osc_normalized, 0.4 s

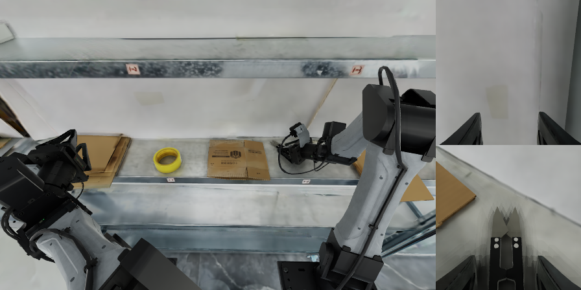R 433 -229 13, 65 57 -51, 66 -75 -2, 46. L 229 369 237, 98 18 0, 0 1 100, 43. Camera -94 12 547, 71 3 -70, 3 -100 -1

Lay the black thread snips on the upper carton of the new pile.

[-0.002, 0.003, -0.003, 0.000, 0.000, 0.000, 1.00, 0.000, 0.000, 0.000, 0.000, 0.000, 0.000, 0.10]
